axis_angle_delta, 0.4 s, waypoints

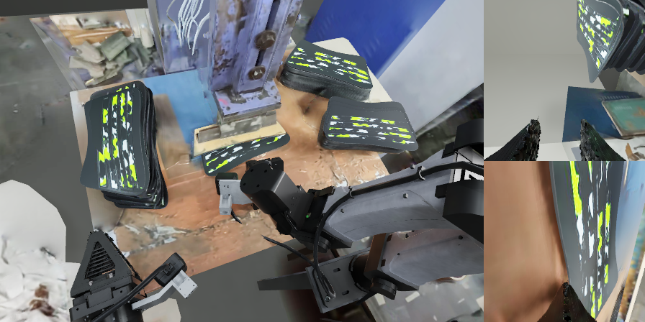R 271 -170 10, 80 -1 -60, 60 1 80, 0. L 154 110 150, 99 9 -11, -11 -2 -99, 29. Camera 60 2 574, 36 -24 -90, -28 -95 14

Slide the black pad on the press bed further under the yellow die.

right position: -1.9 2.5 0.7; rotation: -0.11 -0.03 0.99 2.8
left position: 0.0 0.0 0.0; gripper: 3.0
